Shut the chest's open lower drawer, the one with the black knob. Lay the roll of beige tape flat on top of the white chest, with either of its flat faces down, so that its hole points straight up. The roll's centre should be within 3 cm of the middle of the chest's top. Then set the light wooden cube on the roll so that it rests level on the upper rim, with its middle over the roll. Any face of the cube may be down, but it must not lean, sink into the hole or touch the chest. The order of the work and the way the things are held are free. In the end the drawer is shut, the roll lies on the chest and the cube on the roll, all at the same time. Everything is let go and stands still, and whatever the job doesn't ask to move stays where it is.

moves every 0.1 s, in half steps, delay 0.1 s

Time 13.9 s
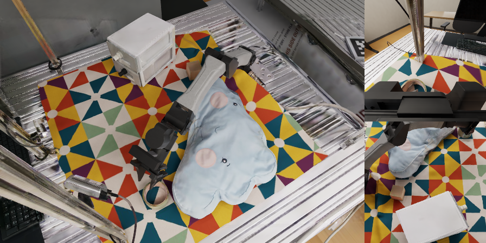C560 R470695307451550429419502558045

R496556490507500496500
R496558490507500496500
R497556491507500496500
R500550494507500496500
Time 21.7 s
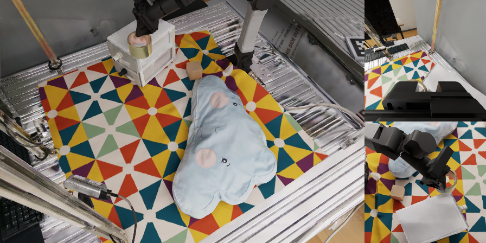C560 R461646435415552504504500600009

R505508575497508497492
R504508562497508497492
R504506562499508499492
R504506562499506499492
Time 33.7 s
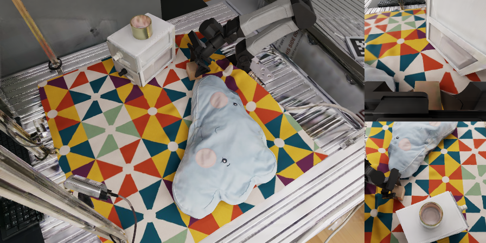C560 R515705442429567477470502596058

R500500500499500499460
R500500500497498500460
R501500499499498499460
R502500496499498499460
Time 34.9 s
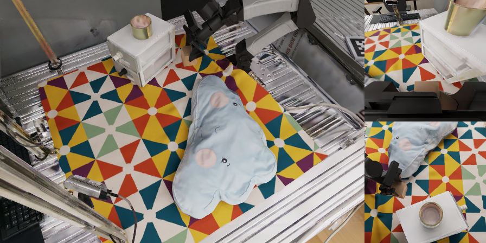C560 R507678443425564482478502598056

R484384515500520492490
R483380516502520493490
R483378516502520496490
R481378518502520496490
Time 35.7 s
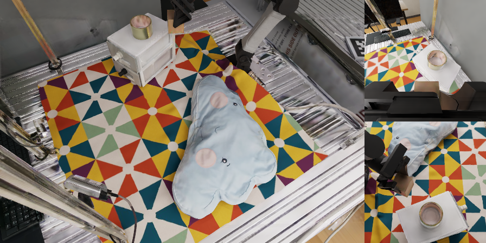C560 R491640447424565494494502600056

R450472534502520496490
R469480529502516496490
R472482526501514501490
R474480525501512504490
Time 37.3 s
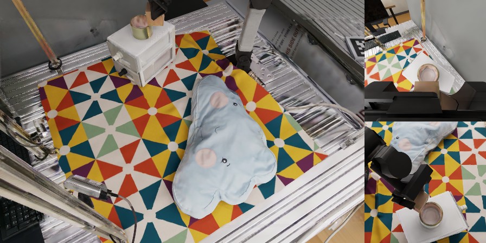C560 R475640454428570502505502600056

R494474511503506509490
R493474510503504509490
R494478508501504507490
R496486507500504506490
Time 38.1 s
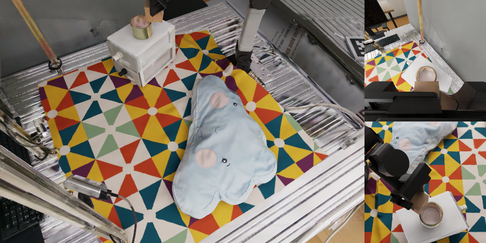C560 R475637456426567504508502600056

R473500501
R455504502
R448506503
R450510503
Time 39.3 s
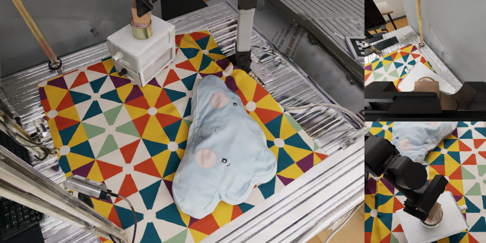C560 R462639457425567504508502600056

R487522498
R492524497
R494526497500498494490
R497524497500498494490
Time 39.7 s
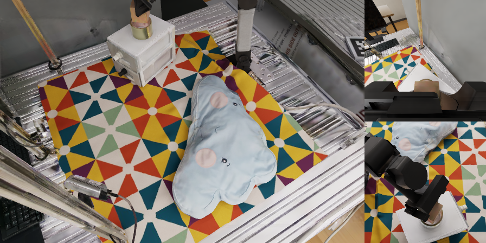C560 R461639457424565505508502600056

R497522497500498494490
R499524496500498494490
R499524496500498494490
R499522496500498494490
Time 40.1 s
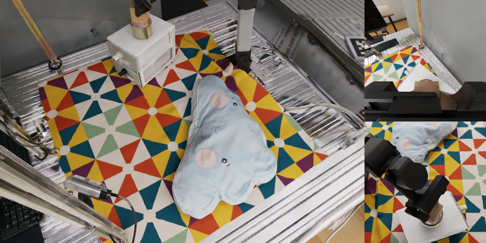C560 R461640457425566505508502600056

R499512496
R499504499
hold
hold
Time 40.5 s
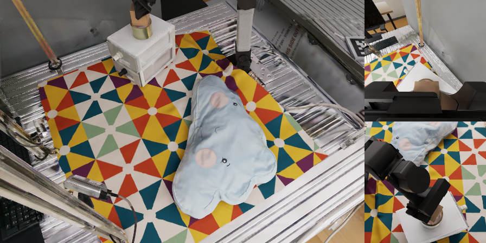C560 R461642457426567504508502600056

hold
R501498499500500500519
R501498499500500500519
R501498499500500500518
hold
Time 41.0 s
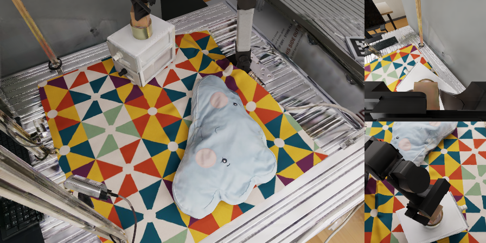C560 R460641457425566505508502600075

hold
R503500500
R503500500
R518484499
R531468498
R557440496
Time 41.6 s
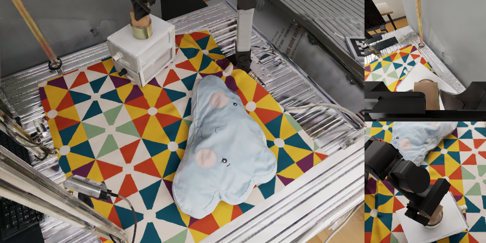C560 R461641457426567504508502600074

R577418494
R594402491
R604398490
R582434494
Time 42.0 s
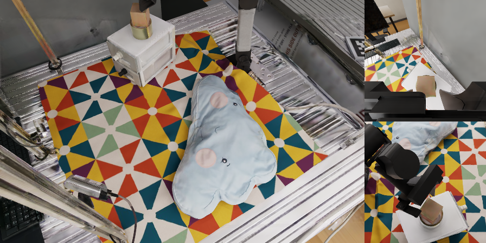C560 R469626456423564505508502600074

R560476496499500490500
R538512497499500484500
R524524496499498484500
R517516498499498490500
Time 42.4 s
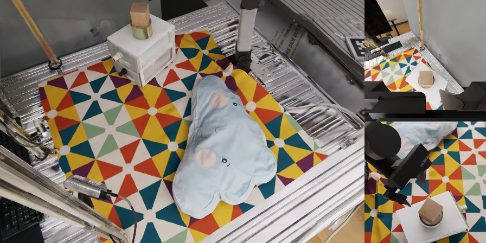C560 R475621456424565505508502600074

R510512499499500493500
R509510497
R506506497
R501504499
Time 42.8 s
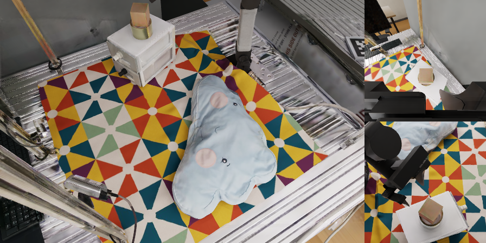C560 R477622455425567505508502600074

hold
hold
hold
hold
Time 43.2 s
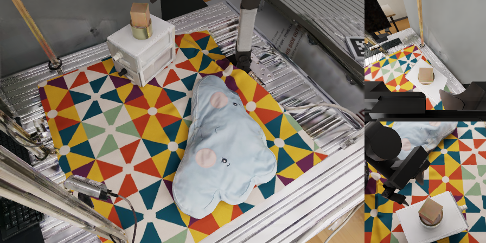C560 R477623455426567504508502600074

hold
hold
hold
hold
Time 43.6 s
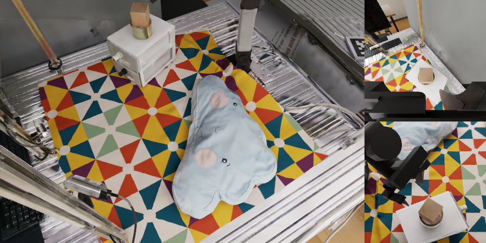C560 R477623455426567504508502600074

hold
hold
hold
hold
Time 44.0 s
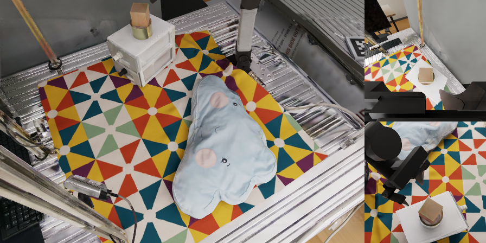C560 R477623455426567504508502600074

hold
hold
hold
hold
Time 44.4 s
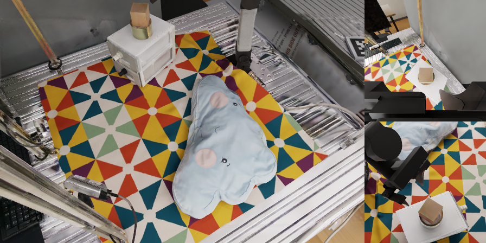C560 R477623455426567504508502600074

done
